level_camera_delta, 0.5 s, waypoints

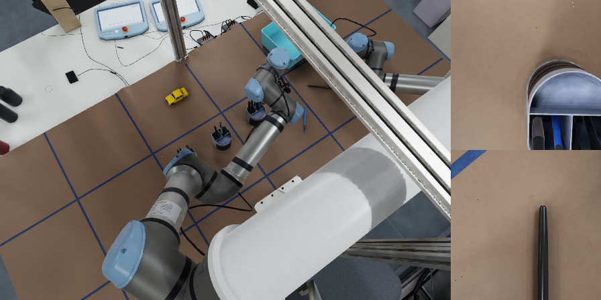R 531 1294 778, 0 100 0, 12 0 99, 31. L 162 1162 644, -9 99 12, -84 -1 -54, 7. Camera 1361, 0 95 30, 100 0 0

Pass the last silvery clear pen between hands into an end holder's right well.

R480533502500500500501 L503539495500500500493
